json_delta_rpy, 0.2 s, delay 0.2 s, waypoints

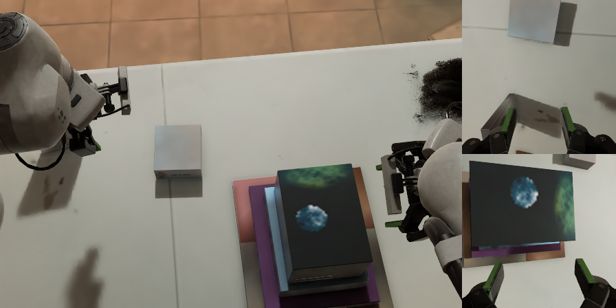R 425 -237 265, 23 40 -89, 97 2 26, 90. L 623 261 208, 9 -11 -99, -99 -11 -7, 61. Camera 127 47 1104, 43 -4 -90, -9 -100 0

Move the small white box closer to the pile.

{"right": {"position": {"x": 1.0, "y": 0.8, "z": 0.7}, "rotation": {"roll": -0.3, "pitch": -0.2, "yaw": 0.6}}, "left": {"position": {"x": 67.7, "y": 86.0, "z": 5.3}, "rotation": {"roll": 4.6, "pitch": 4.0, "yaw": 2.7}, "grip": 0.66}}
